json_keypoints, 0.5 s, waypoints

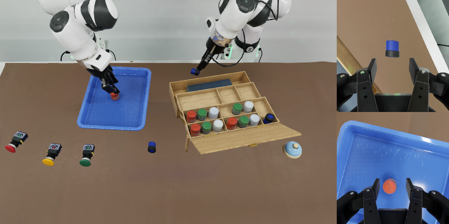R 357 -209 82, -9 34 -94, 98 18 -3, 52. L 226 150 76, -16 -29 -94, -90 44 2, 53. Camera 1050 -25 873, -58 2 -81, 2 100 1
{"right": {"points": [367.6, -250.2, 194.8, 321.7, -215.8, 83.3, 393.0, -203.1, 81.4]}, "left": {"points": [245.2, 184.6, 189.1, 192.7, 166.2, 76.6, 258.5, 133.8, 75.2]}}

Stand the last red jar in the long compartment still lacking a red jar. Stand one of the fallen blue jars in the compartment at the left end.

{"right": {"points": [356.7, -262.9, 197.8, 314.1, -228.1, 85.1, 385.9, -216.6, 85.0]}, "left": {"points": [242.1, 180.1, 178.6, 191.1, 162.1, 65.4, 256.0, 127.9, 65.3]}}
